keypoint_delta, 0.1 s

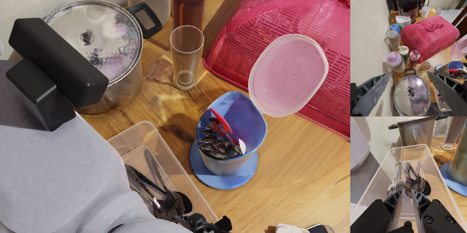R -3 912 236, -51 61 61, 82 14 55, 14. L -121 551 665, 50 82 27, 50 -2 -87, 83. Camera 971, 0 89 45, 100 0 0

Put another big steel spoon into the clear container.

R503480510497509485504513489
